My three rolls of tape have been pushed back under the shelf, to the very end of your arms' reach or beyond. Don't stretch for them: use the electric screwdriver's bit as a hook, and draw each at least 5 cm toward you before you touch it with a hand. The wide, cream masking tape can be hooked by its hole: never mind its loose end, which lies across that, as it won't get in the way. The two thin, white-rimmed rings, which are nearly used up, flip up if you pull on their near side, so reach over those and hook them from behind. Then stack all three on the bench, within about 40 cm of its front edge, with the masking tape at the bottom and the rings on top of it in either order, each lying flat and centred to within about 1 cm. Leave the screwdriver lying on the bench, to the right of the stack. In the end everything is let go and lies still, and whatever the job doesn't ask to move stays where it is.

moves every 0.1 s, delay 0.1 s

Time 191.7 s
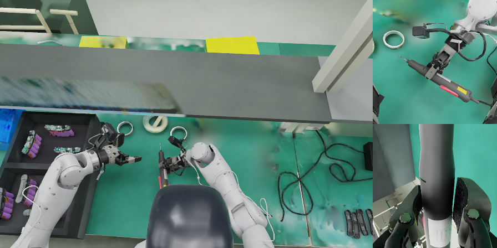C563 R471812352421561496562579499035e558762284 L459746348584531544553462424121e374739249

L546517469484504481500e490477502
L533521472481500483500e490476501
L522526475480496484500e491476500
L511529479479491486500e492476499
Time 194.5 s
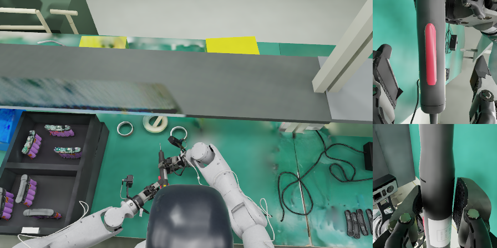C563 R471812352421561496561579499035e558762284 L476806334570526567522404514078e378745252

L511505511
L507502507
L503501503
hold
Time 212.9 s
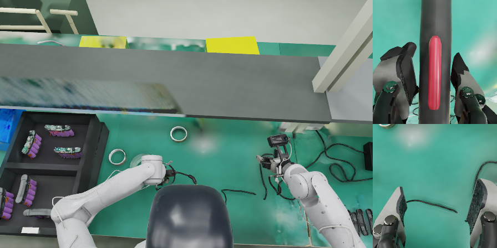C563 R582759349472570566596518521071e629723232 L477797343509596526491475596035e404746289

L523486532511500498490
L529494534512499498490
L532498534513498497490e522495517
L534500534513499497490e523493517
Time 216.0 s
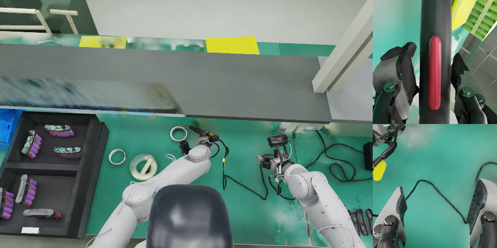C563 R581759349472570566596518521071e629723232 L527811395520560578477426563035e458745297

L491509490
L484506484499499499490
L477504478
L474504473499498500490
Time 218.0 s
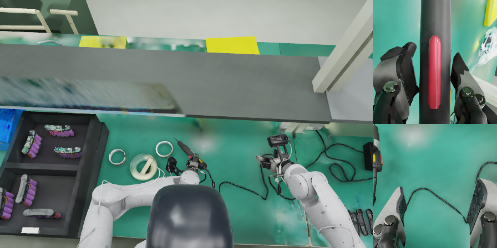C563 R581759349472570566596518521071e629723232 L513816364514565574530426560035e432748298

L503516489501515519490
L500516489500515520490
L498514491500515520490
L497513492501515519490
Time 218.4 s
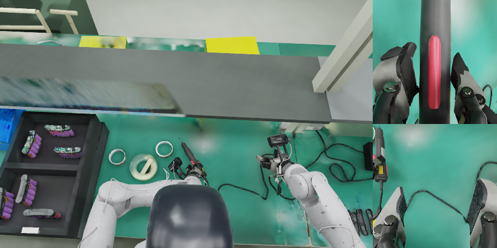C563 R581759349472570566596518521071e629723232 L514822359512568572562438548035e436745300

L494512493501515519490
L492512493500515519490
L490511496501515519490
L489512498501515520490
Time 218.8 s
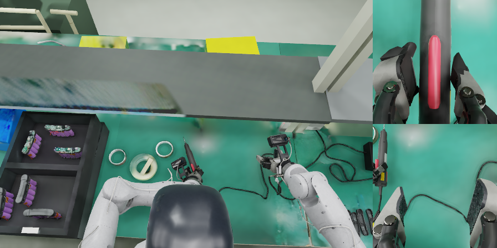C563 R581759349472570566596518521071e629723232 L512827356510570571585458530035e439742302

L488512499501514520490
L487510500501514519490
L486508502501515519490
L485506504501515520490
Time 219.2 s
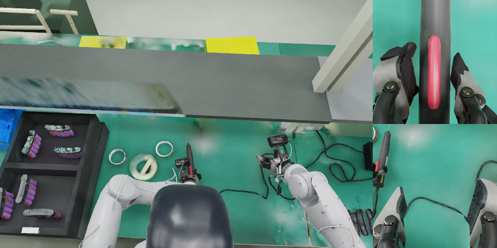C563 R581759349472570566596518521071e629723232 L508832355506571570598483509035e443737304

L485503506502515520490
L486502507502515519490e522476507
L488507507501511516490e525481504
L490510509502509513490
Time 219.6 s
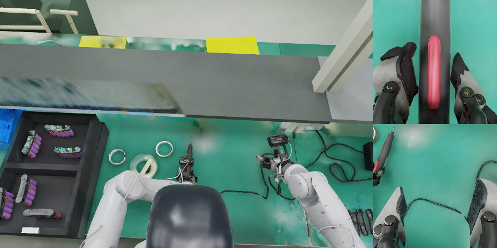C563 R581759349472570566596518521071e629723232 L503835356502571570599509489035e450731306

L493514506502505507490
L495517503
L497514500
L497509499
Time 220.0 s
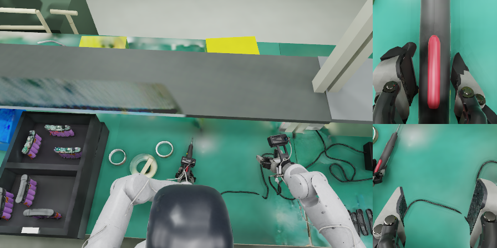C563 R581759349472570566596518521071e629723232 L502840357501570571598515484035e455732305

L498503501e506499499
L498502500e505498500
L498501500
L498501500
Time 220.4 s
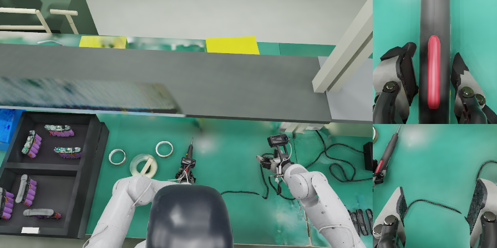C563 R581759349472570566596518521071e629723232 L502841357501570571598515484035e456732304

L498501500
L498501500
L498501500
L498501500
L498501500
L498501500500500500540
L498501500500500500540
L498501499499499500540
L500501499499500500540
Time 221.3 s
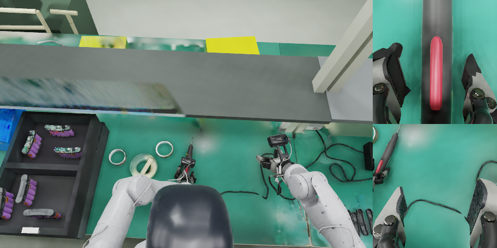C563 R581759349472570566596518521071e629723232 L502841358501570572598515484074e456732304

L500501499500500500540
L500500500500500500527
L500501499499500500510
hold
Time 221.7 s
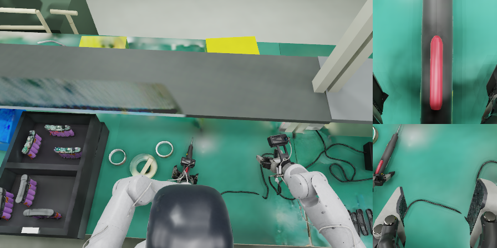C563 R581759349472570566596518521071e629723232 L502841357501570571598515484113e456732304

hold
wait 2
L500498500
L500496500
L500485500
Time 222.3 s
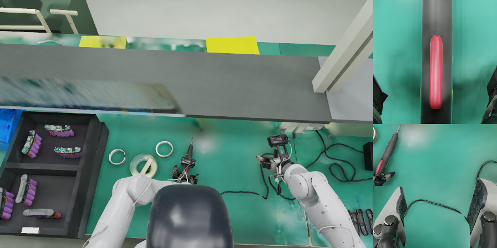C563 R581759349472570566596518521071e629723232 L502841358501570571598515484113e455730305

L500475500
L495469508499500499500
L488468514498500498500
L475475529496500496500e485463509
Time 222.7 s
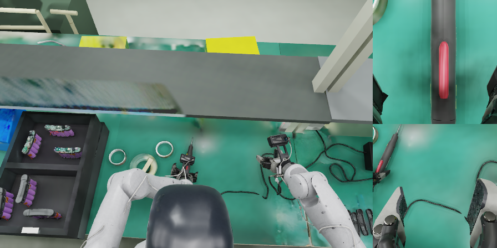C563 R581759349472570566596518521071e629723232 L499830360501572570598514484113e451722308

L467485538494501495500e483468507
L454491548495501497500
L452497550494501496500
L453501547494500496500
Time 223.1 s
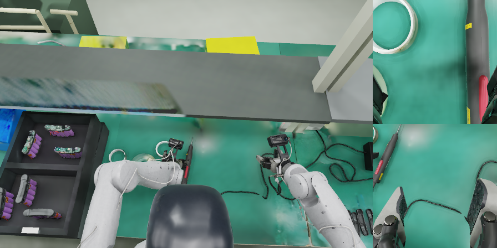C563 R581759349472570566596518521071e629723232 L486827376510579560598503479113e444713311

L457502544494500497500
L469504530496500498500
L478504519498499499500
L491505506
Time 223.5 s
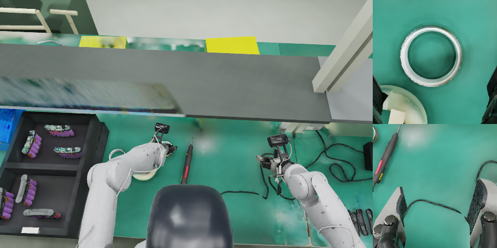C563 R581759349472570566596518521071e629723232 L474828390514582555598498479113e439715311

L496503502
L499502499
L500502499
L500502499
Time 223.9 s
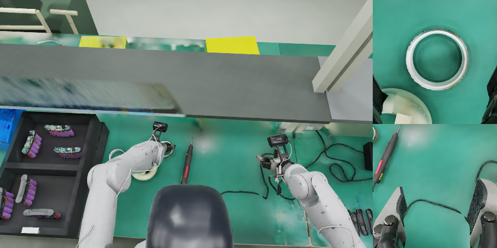C563 R581759349472570566596518521071e629723232 L473828391513582555598498480113e439716311

L500502499
L500501498
hold
hold
hold
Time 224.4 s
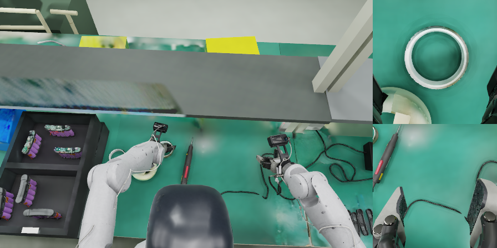C563 R581759349472570566596518521071e629723232 L473829391513583555598498479113e439717311

hold
hold
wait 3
L500506501
L501513502
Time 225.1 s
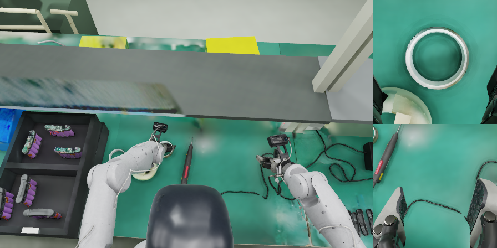C563 R581759349472570566596518521071e629723232 L473829392513582555598498480113e440720310

L502525500
L503533500
L502533499
L502529498
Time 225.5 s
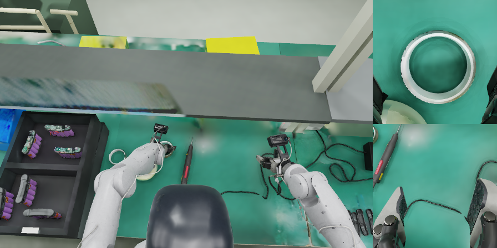C563 R581759349472570566596518521071e629723232 L473839393513582555598498479113e443728307

L501519498
L501512498
L501505499
L502503498
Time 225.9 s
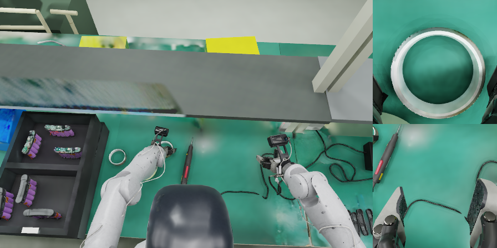C563 R581759349472570566596518521071e629723232 L473844393513582555598498480113e445736304

L502502498
L502502498
L501502499
L501501499
hold
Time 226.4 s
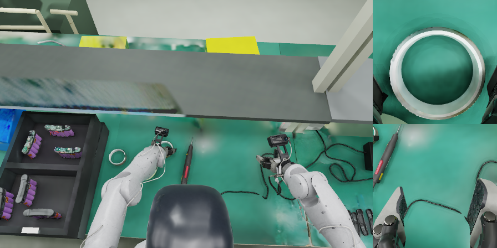C563 R581759349472570566596518521071e629723232 L474844392513583555598498480113e446737304

hold
hold
hold
L500499502500500500460
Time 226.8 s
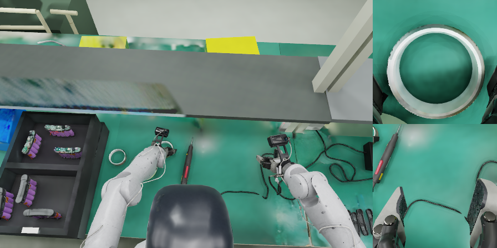C563 R581759349472570566596518521071e629723232 L474844392513583555598498479107e446737304

L500500502500500500460
L500501501500500500460
L501503500500500500460
L501501501500500500460
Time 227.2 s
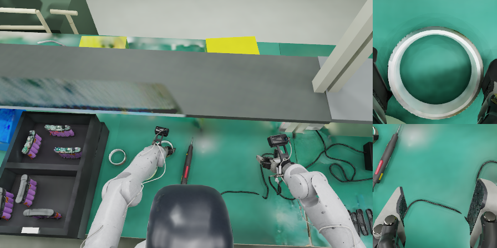C563 R581759349472570566596518521071e629723232 L474844393513582555598498480102e446737304

hold
L499493497
L497486495
L488476489
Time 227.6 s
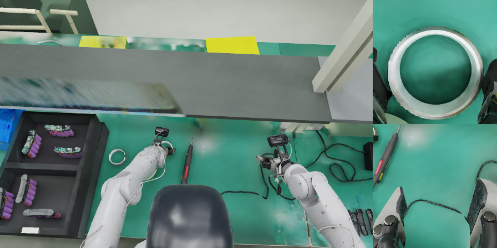C563 R581759349472570566596518521071e629723232 L473842392513583555598499479102e443732306

L480471483
L469479470
L462487463
L458495457
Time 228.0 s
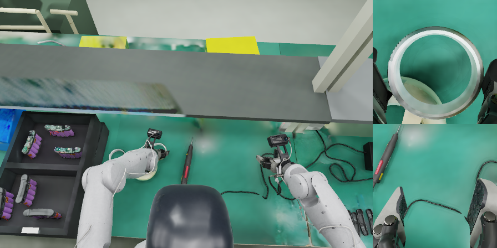C563 R581759349472570566596518521072e629723232 L461834381513582555598498479102e431716310

L459496459
L470497470e469488493
L479498480e477493494
L493498493
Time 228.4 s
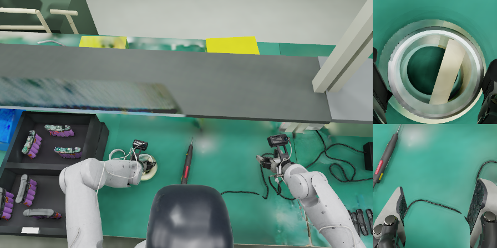C563 R581759349472570566596518521072e629723232 L448833368513583555598498479102e420709309

L498499499
L500499502
L500499502
hold
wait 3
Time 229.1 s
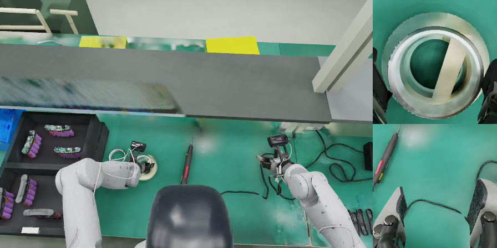C563 R581759349472570566596518521072e629723232 L448833368513583555598498480102e418709308

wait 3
L500503499
L500507498
L500512496
L501514496
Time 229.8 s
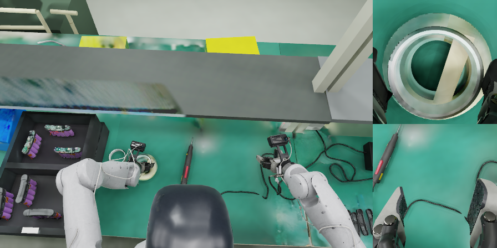C563 R581759349472570566596518521072e629723232 L447835368513582555598498480102e418710308

L501510497
L501507498
L501504499
L501502499
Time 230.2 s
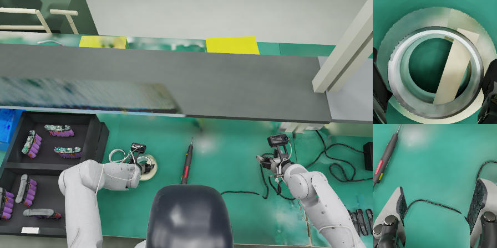C563 R581759349472570566596518521072e629723232 L447838367513583555598498480102e419712308

L501501499
L501501499
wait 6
L501500500500500500514
L500500500500500500509
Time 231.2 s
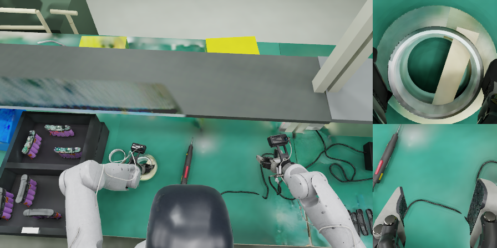C563 R581759349472570566596518521072e629723232 L447838367513583555598498479103e419713308

L500500500500500500506
hold
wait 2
L499497500
L500494500
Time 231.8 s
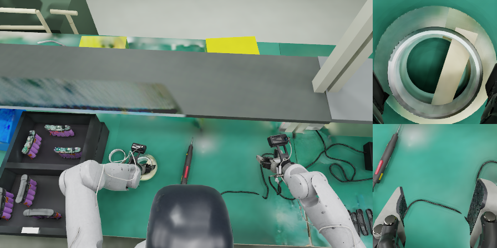C563 R581759349472570566596518521072e629723232 L448837367513583555598498479110e418711308

L497483501
L494474502
L481474508498497501500
L470479512496494502500
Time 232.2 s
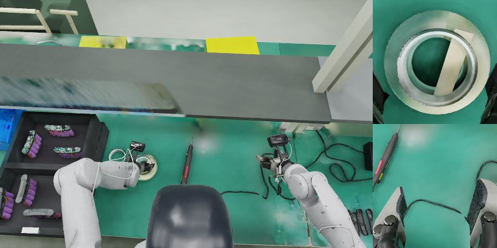C563 R581759349472570566596518521072e629723232 L445830368512584553598498481110e416706308

L454489518496492503500
L444498522495490503500
L441503521495489503500e487511495
L447504519495491503500e489515496
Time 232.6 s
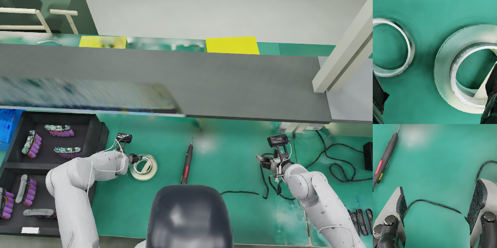C563 R581759349472570566596518521072e629723232 L425828376502588548600501493110e413705307

L463504513496494502500
L477502510498496501500
L490502504
L497500501
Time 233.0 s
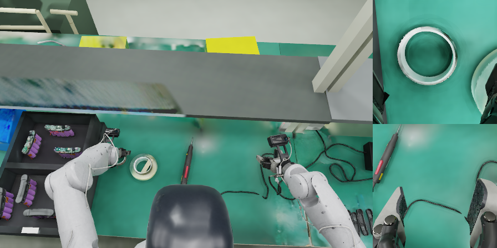C563 R581759349472570566596518521072e629723232 L414829381497590544600503500110e411709306

hold
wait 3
L498504500500500500494
L496508501500500500494
L494516500500501499500
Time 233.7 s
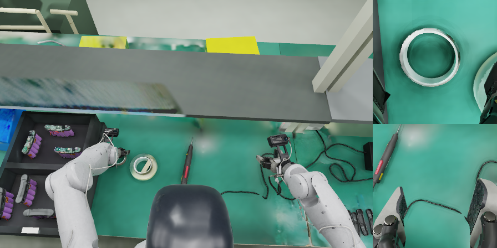C563 R581759349472570566596518521072e629723232 L413831381498590545600502499105e411712306

L493522499
L494526498
L498527498
L501523498
